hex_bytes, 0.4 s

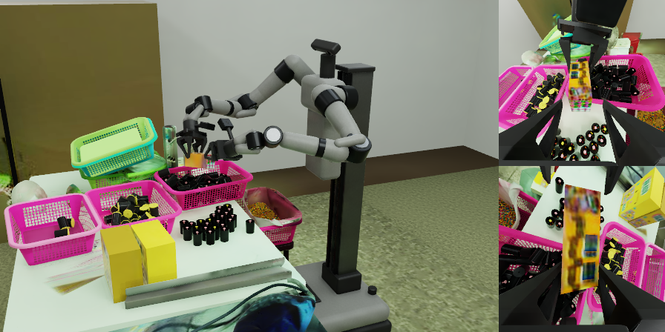R -206 595 1735, 12 81 -57, -67 -36 -65, 50. L -124 568 1663, -65 47 60, 74 20 64, 65. Camera 807, 0 34 94, 100 0 0

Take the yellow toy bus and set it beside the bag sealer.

800800800800800800E317FC7F692F800800800448
